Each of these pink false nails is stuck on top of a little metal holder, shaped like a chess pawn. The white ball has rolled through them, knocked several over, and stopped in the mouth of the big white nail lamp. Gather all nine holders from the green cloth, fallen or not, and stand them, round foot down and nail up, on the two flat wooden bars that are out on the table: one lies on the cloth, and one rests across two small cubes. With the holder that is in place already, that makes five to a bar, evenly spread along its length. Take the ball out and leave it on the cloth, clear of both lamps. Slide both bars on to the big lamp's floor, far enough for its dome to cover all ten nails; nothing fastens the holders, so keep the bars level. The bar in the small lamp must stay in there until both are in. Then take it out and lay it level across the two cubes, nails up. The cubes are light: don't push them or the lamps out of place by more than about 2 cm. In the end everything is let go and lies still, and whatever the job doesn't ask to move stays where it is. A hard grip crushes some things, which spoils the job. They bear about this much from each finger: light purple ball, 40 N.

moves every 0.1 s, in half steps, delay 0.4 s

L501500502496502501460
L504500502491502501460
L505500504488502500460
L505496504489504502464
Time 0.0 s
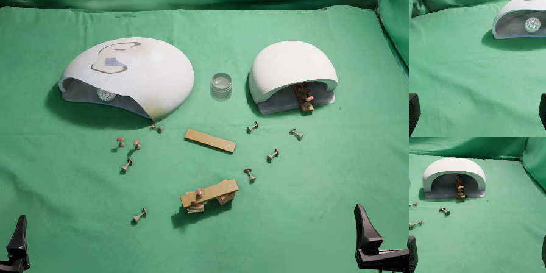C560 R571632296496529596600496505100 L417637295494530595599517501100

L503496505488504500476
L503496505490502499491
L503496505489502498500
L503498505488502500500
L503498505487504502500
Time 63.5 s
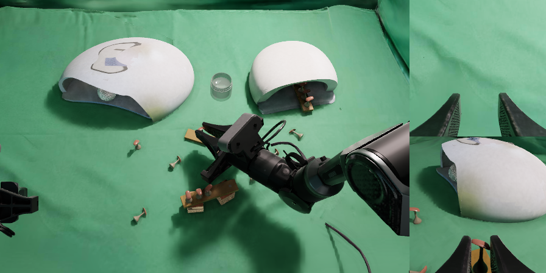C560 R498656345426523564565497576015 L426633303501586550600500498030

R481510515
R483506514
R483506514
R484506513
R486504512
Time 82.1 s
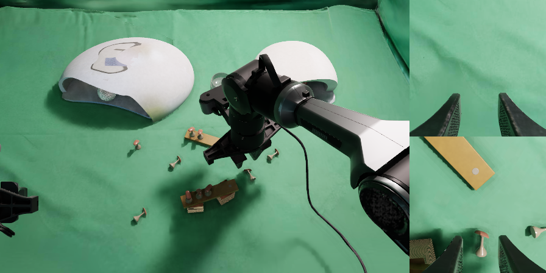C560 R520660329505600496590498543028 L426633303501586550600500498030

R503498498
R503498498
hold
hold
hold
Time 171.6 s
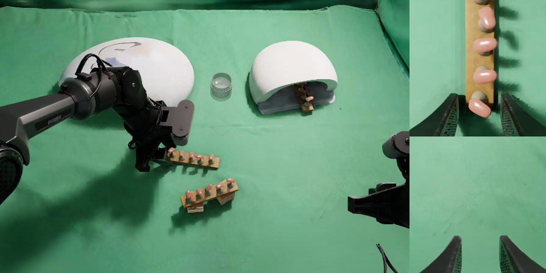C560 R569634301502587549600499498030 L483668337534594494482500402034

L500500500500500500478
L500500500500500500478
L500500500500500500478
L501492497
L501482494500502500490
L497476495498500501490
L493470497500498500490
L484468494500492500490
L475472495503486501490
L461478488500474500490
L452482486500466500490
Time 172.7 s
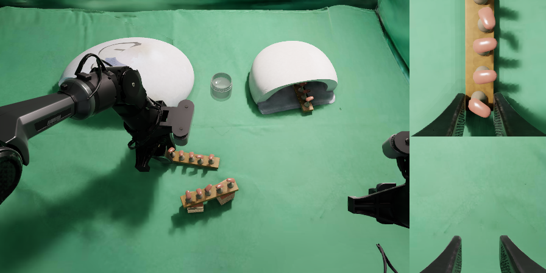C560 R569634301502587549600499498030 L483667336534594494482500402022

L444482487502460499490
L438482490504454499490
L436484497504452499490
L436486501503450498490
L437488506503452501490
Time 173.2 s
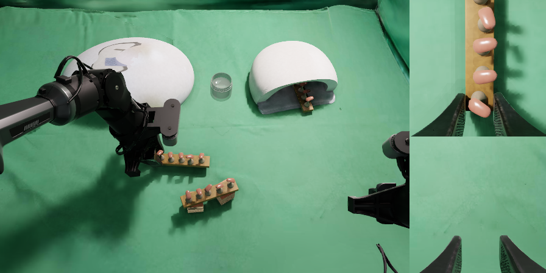C560 R569634301502587549600499498030 L477664333534594497495498400022

L438490507503452501490
L438490512503452501490
L439490513504452499490
L441490515504452499490
L439492516504450499490
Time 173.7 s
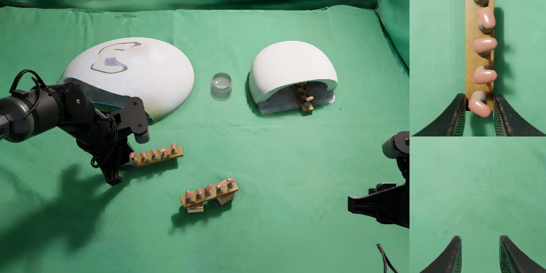C560 R569634301502587549600499498030 L464663331533594508528498404022

L440492518504450499490
L439494521506452501490
L442494524504452502490
L444496527504452502490
L449498531504454499490
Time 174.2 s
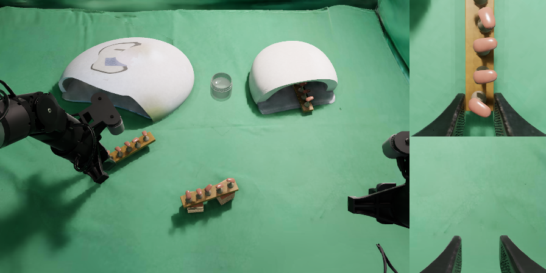C560 R569634301502587549600499498030 L452663332529594518558498419022

L454498532504460499490
L463500531506466501490
L477500523504480502490
L482498524504484502490
L483496525506486501490
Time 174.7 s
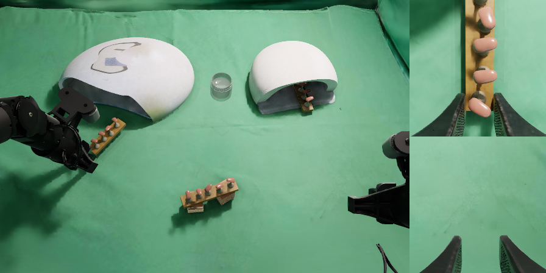C560 R569634301502587549600499498030 L441663336521594527582498442022

L483496525506484501490
L482496526506484501490
L483496525506486501490
L484496527506486501490
L486494526506488501490
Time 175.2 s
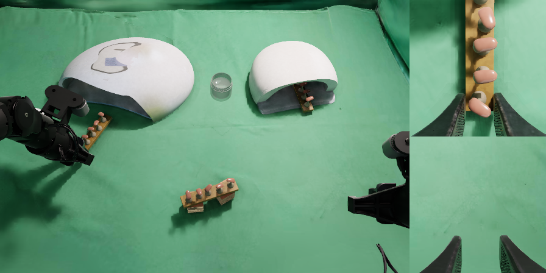C560 R569634301502587549600499498030 L437665338516594529589498455022

L490492521506492501490
L494490516506496501490
L495490515
L495490515
L495490515
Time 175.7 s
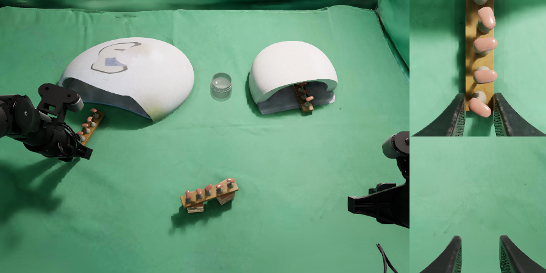C560 R569634301502587549600499498030 L434666340514594530593498464022

L498492511
L498496508
L501498504
hold
hold
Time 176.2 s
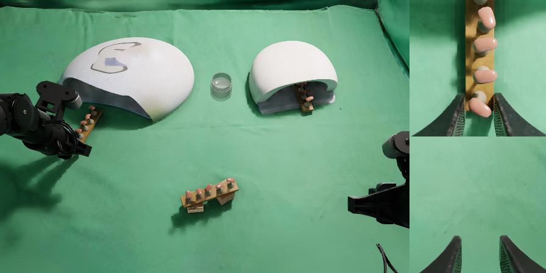C560 R569634301502587549600499498030 L434665341513594531594499465022

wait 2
L505500508
L509502518498502501490
L516502535
L524502544
L530502550
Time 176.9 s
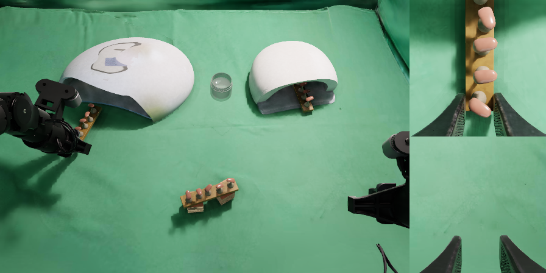C560 R569634301502587549600499498030 L434665342513594533594500465022

L531502551
L529502548
L528502546
L524502532
L520504523
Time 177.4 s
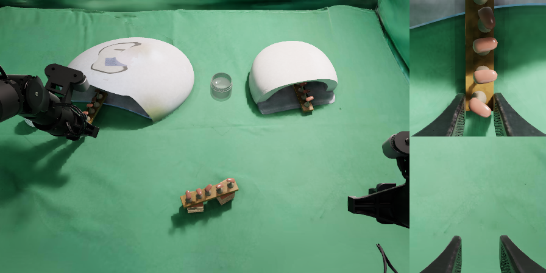C560 R569634301502587549600499498030 L436665353512593534594500465022

L515504512
L513504506
L511506502
L511510502
L509508496
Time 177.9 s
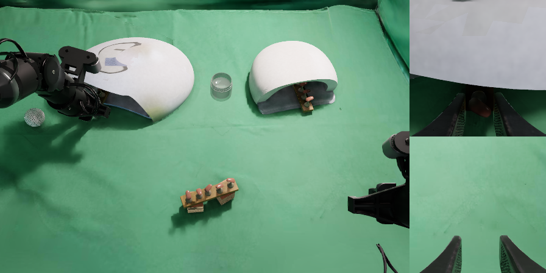C560 R569634301502587549600499498030 L440665363512593534594500465022

L507506493
L506502491
L507502493
L507502493
L506502491
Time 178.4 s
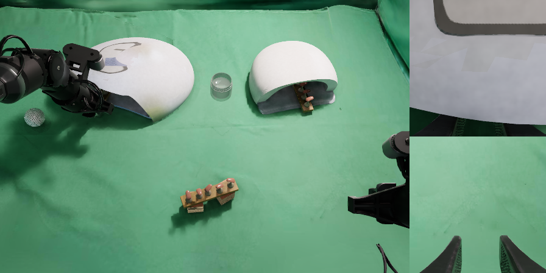C560 R569634301502587549600499498030 L441666365512594533594500465022

L506502491497502499514
L504502492500502500512
L503502493500502500510
L501502494
hold
hold
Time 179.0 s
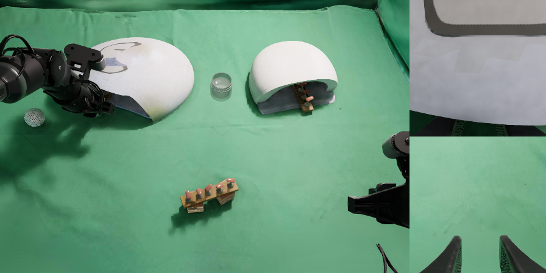C560 R569634301502587549600499498030 L442666365512594533594500465028

L492492488
L486488478502498499500
L492480467503502498500
L498474461505504497500
L521454452508512497500
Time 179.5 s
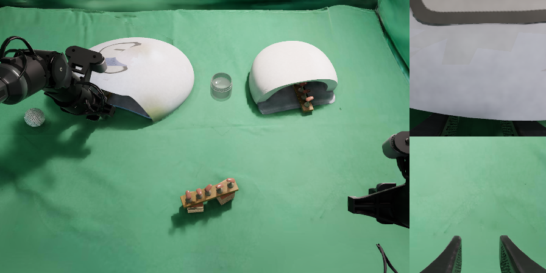C560 R569634301502587549600499498030 L442667363512594531593500464033

L542438444511518495500
L560442442511524495500
L564456441508528495500
L562468445507526496500
L563480442503528498500
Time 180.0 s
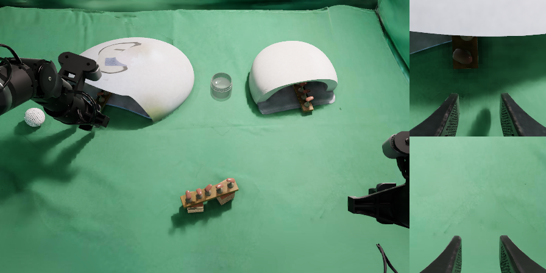C560 R569634301502587549600499498030 L442661355514594532591501460033

L564486441502528496500
L563490442501528497500
L563496442501530497500
L564498441501530497500
L559500444501528497500
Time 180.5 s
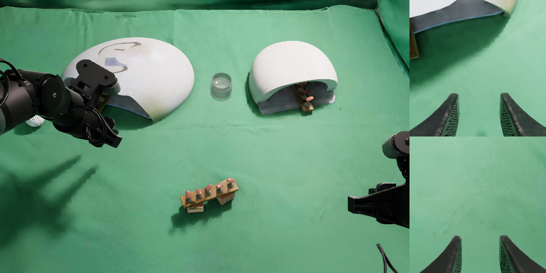C560 R569634301502587549600499498030 L454653342522592533582501442033

L561498443501530497500
L563498442501532497500
L557498448501528497500
L559500447501528497500
L557500448501528497500
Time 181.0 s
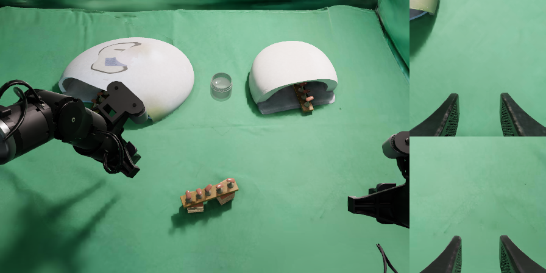C560 R569634301502587549600499498030 L467652329529592527567501426033

L554500450501528497500
L537500469501518497500
L531500475499514496500
L528500477499512496500
L528500477501512497500
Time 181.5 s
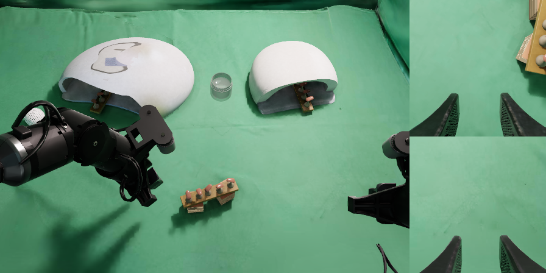C560 R569634301502587549600499498030 L478652318534592520549501413033

L525500479501510497500
L521500484499508498500
L518500488499508498500
L518500488501506497500
L518500488499506498500
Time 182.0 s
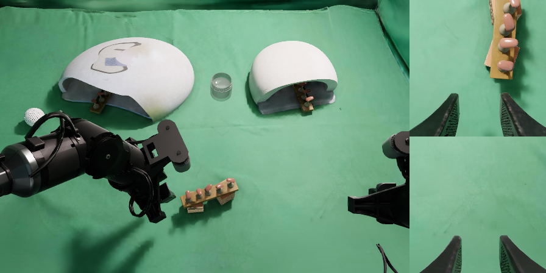C560 R569634301502587549600499498030 L484652312537592516538500407033

L518502488499506498500
L513502491
L509502496
L507502500
L506502501
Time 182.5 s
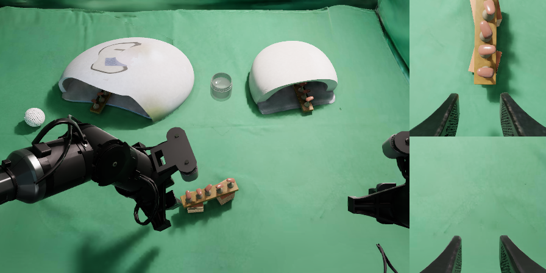C560 R569634301502587549600499498030 L487652309538591514533501405033

L506502501
L506502501
L506502501
L504502502
hold
L502498503
hold
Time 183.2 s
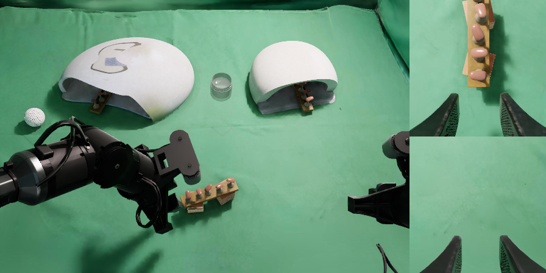C560 R569634301502587549600499498030 L488652308539591513531500405033

hold
hold
hold
L509520503
L520542508
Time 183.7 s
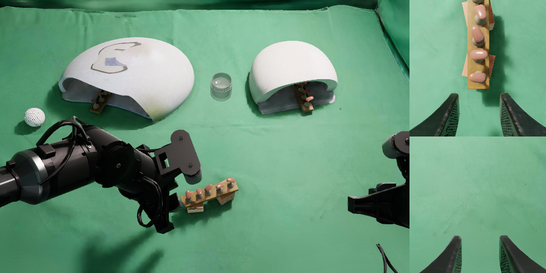C560 R569634301502587549600499498030 L488652308539591513531500405033

L523550509
L522548507
L513530501
L506514498
L501504497
L498504497
L498504497
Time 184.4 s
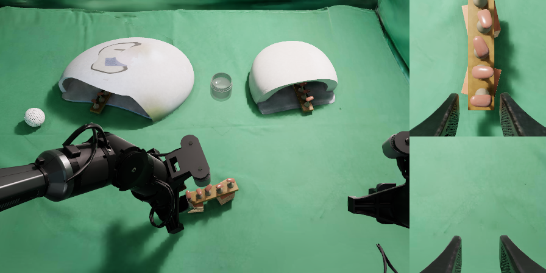C560 R569634301502587549600499498030 L492659310539591513532500405033

L498504497
L498502497
L498502497
L498502497500500500467
L498502497500500500467
L499502498500500500479
L498502497500500500479
L498502497500500500479
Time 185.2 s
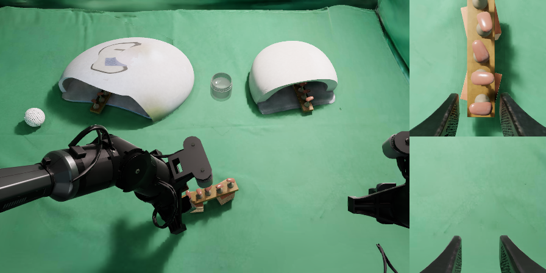C560 R569634301502587549600499498030 L492660310539591513532500405028

L498492497
L495482496499502503490
L495474496
L496466498
L489466512500494500490
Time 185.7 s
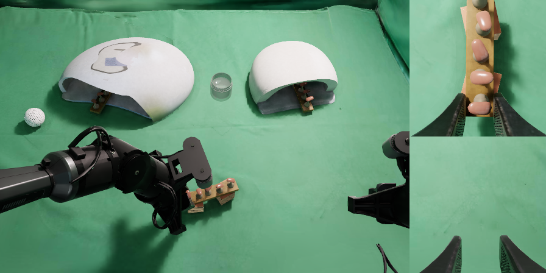C560 R569634301502587549600499498030 L492660310540591514532500405022

L479472523502486499490
L458484537502474499490
L439494549503466498490
L426504555502460499490
L423506558503458498490
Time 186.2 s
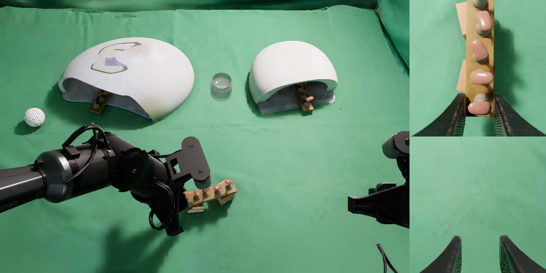C560 R569634301502587549600499498030 L491658309538592512531499405022

L438502551505464497490
L438500551506464498490
L434500556506462498490
L439500549504466499490
L436500552504464499490
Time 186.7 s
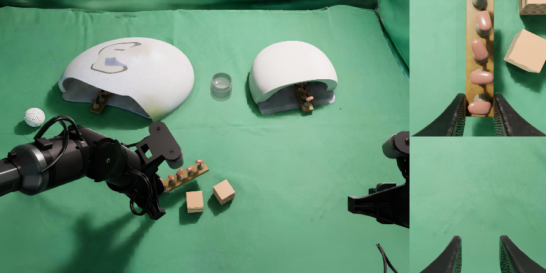C560 R569634301502587549600499498030 L479659316534592519552499415022

L431502552504462499490
L438502548506466498490
L435504550504464499490
L436506549504466499490
L440508547504466499490
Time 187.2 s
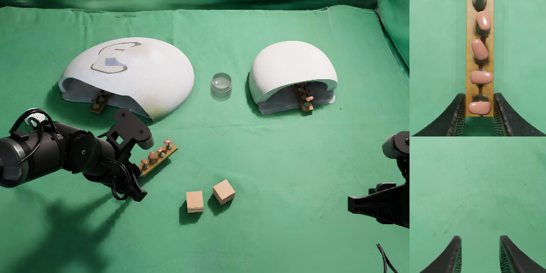C560 R569634301502587549600499498030 L467661324528592527571499430022

L456502536504478499490
L464500533504480499490
L469500530503484501490
L469500530502482499490
L470496531504484499490
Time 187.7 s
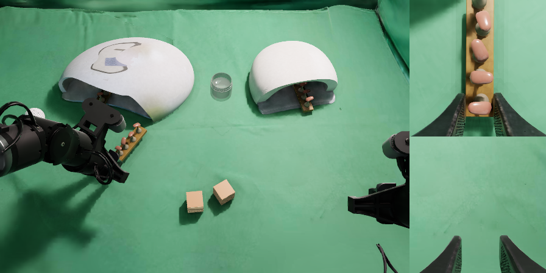C560 R569634301502587549600499498030 L454663331521592534585500448022

L475494531504486499490
L478494529504488499490
L480494528506490498490
L480492528507490500490
L480492528506490501490
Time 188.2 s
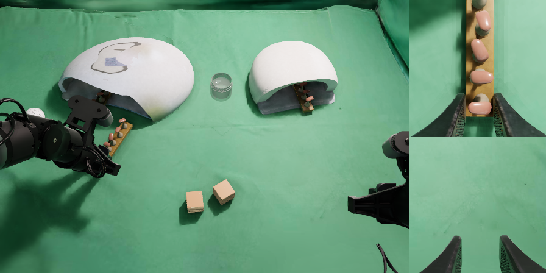C560 R569634301502587549600499498030 L449665334518592535590499457022

L485492522504492499490
L490492521504494499490
L492492517
L494492516
L497490517
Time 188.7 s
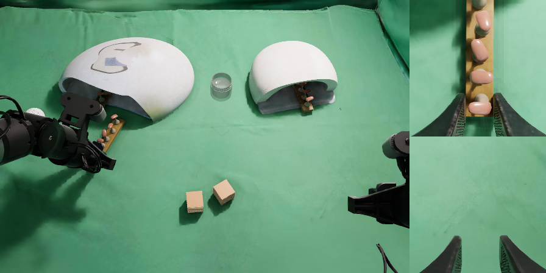C560 R569634301502587549600499498030 L446666336516592536593499462022

L497490517
L495492515
L496496508
L498498504
hold
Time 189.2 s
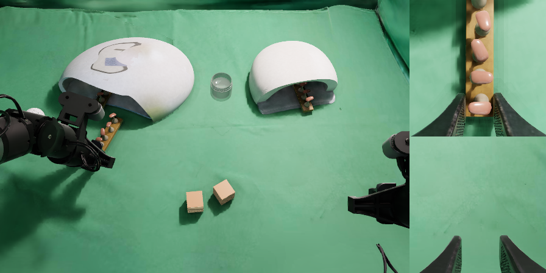C560 R569634301502587549600499498030 L445665337515592537593499464022

hold
hold
L507500510
L512500518498502501490
L517500537
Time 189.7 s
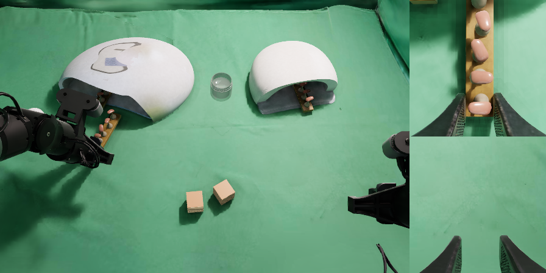C560 R569634301502587549600499498030 L445665338515591538593500464022

L522502545
L526502550
L530502552
L528502551
L527502549
L522502533
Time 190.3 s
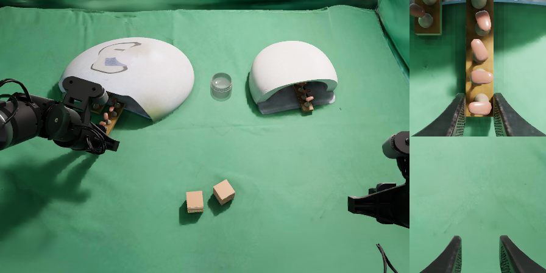C560 R569634301502587549600499498030 L447664347515591540594500465022

L517504522
L513504513496502501490
L513504508
L511506502
L510508501
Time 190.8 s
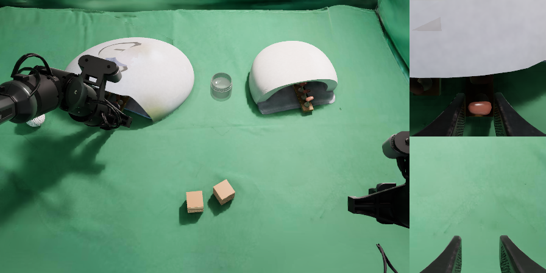C560 R569634301502587549600499498030 L452665359515591540594500465022

L508508497
L507504493
L506502491
L506500491
L506500491
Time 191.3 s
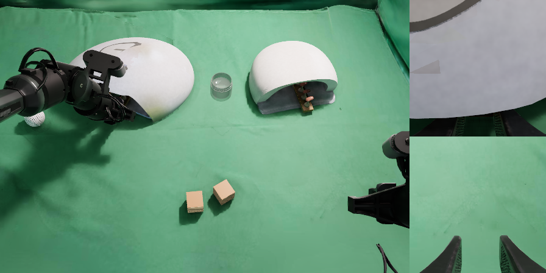C560 R569634301502587549600499498030 L453666362515591539594500465022

L506500491
L504502492498502501514
L504500495498502501512
L501502494500500500510
L499502496
hold
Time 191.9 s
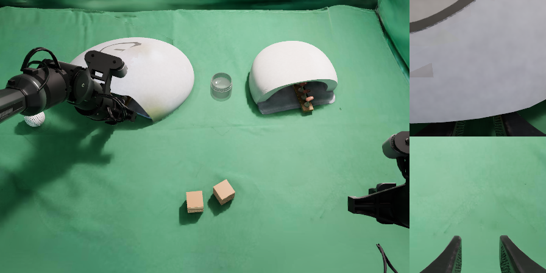C560 R569634301502587549600499498030 L453666362515591539593500464023

hold
L492494488
L485488477
L481482472508498497500
L480476473515500497500
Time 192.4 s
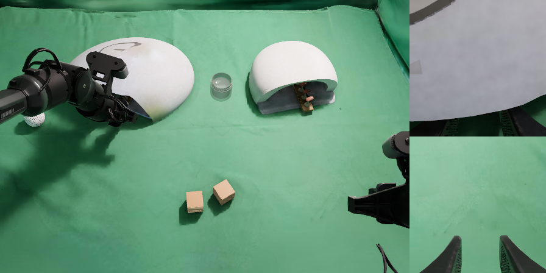C560 R569634301502587549600499498030 L454666361515591538593500464033

L481470486527500494500
L483466499538500492500
L484470508546500489500
L484476513550502489500
L484482515551500486500
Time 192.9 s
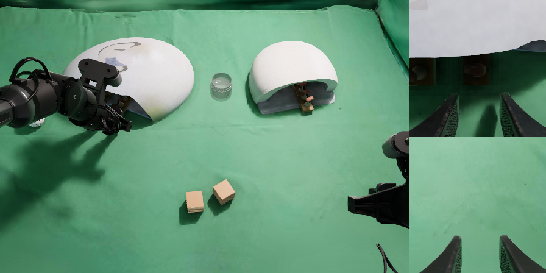C560 R569634301502587549600499498030 L452664355516590541593500464033

L482486517551500486500
L482490517551500483508
L481494515550500482508
L484508513540500484505
L489518509526500485500
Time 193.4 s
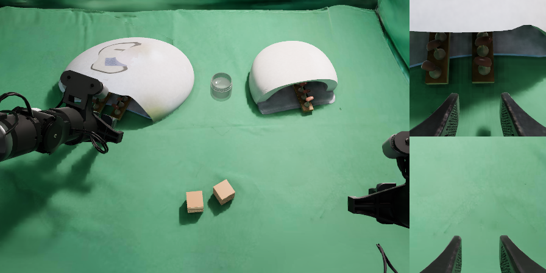C560 R569634301502587549600499498030 L449660354523573564593504463033

L491522508517498489500
L492520505511498491500
L492518505509498492500
L492518503507498493500
L492518503507498493500
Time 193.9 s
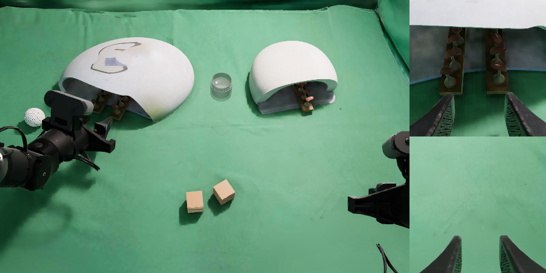C560 R569634301502587549600499498030 L446662356529551581593504464041

L491520501507498493500
L494514502507500496500
L494508502
L496504501
L496504501
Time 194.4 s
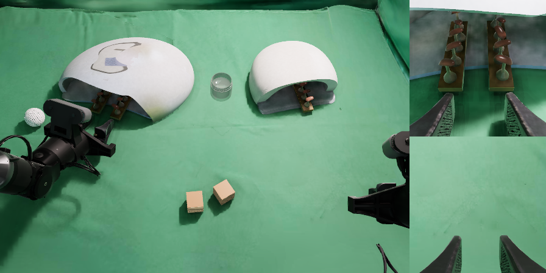C560 R569634301502587549600499498030 L446665357531545584594501465041

L496504501
L494504499
L497504499
hold
hold
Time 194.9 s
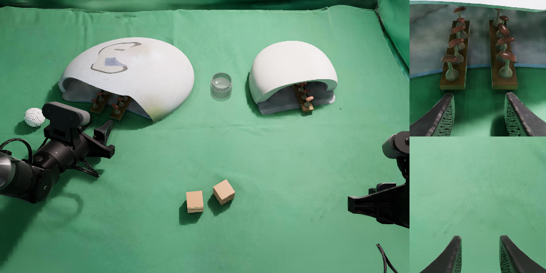C560 R569634301502587549600499498030 L445666357532543585594501465041

hold
hold
R499502510494500499508 L505500508
R497506521492500498508 L510500515
R495512539487498499500 L513498523
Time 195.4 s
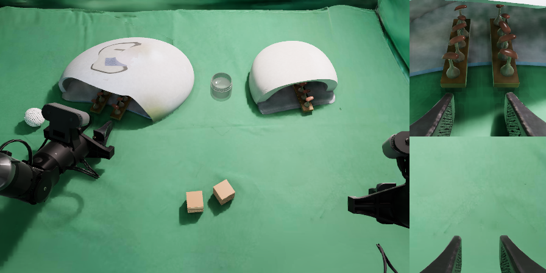C560 R569634301502587549600499498030 L445666357532543585594501465041

R491522552484496498500 L516496528
R487528568484494498500 L513498527
R485530579486494500500 L509500525
R486532584488494500500 L510502522
R486534584491494501500 L509502521
R485532586494492502500 L510500519
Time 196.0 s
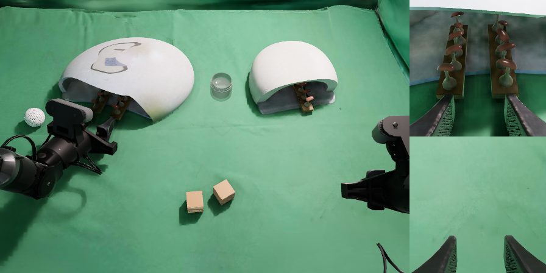C560 R568636306502590543600498500037 L447666360532542585593501464041

R485534586497492502500 L509500521
R490524562498494501500 L508500516
R489524560499496503500 L507500514
R489526567501494502500 L506502513
R487532583502494503500 L507502514
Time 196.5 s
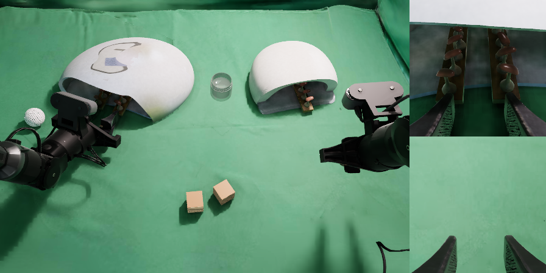C560 R564643323501594534600497505037 L448666364532542585593502464041

R492524560502496503500 L508502512
R492524560504494502500 L505500508
R492526568504494502500 L503500505
R489532581507492503500 L503500505
R492524560506496501500 L503500505
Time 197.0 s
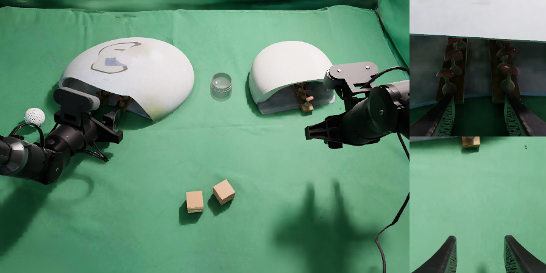C560 R562648336499594534600498509037 L449666366532542585593502464041

R492524560507496503500 L503500505
R492524565508496502500
R491526570508494502500
R492524560508494502500
R496516538506496501500
